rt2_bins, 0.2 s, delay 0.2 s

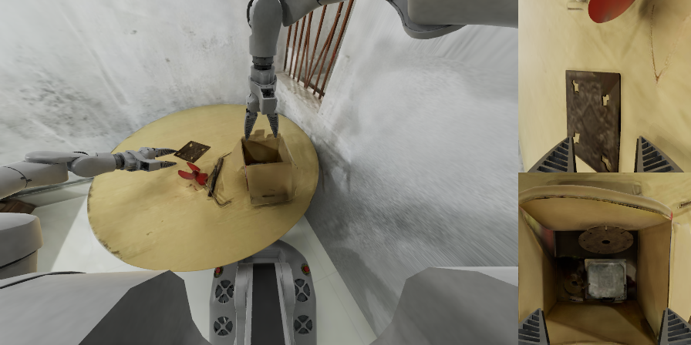R 539 9 241, 4 0 -100, -18 98 0, 109. L 611 469 57, 73 -33 -60, -55 25 -80, 58. Base. Head 0 50. Camera 43 25 598, 65 -1 -76, -1 -100 1

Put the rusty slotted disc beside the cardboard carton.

0 128 128 128 128 128 128 21 128 128 129 128 128 128 128 128 128 128 128 128
